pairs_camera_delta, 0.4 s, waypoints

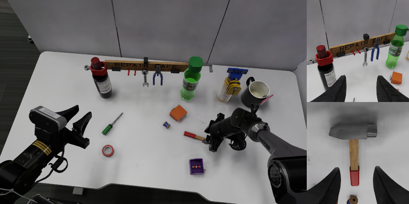R 204 131 924, -32 35 88, -33 83 -45, 37. L -193 31 653, 44 -58 68, 88 41 -22, 36. Camera 938, 0 -46 -89

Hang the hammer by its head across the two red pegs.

R: position x=-14 y=+8 z=+35 rotation rx=+1.3 ry=-0.1 rz=+0.2 grip=-1 | L: rotation rx=-0.1 ry=+0.1 rz=+0.0 grip=-1
